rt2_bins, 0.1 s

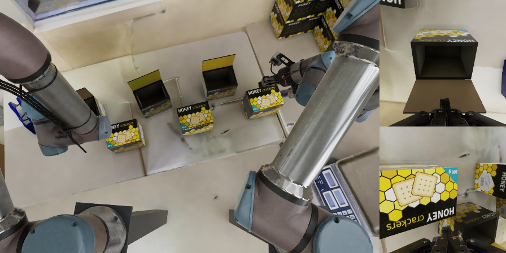R 571 -275 172, 18 53 -83, -22 84 49, 0. L 490 519 231, 46 19 -86, -39 92 0, 0. Camera 76 -2 1160, 30 3 -95, 0 -100 -3

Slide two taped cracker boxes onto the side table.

0 126 109 135 136 122 122 255 128 128 128 128 128 128 255
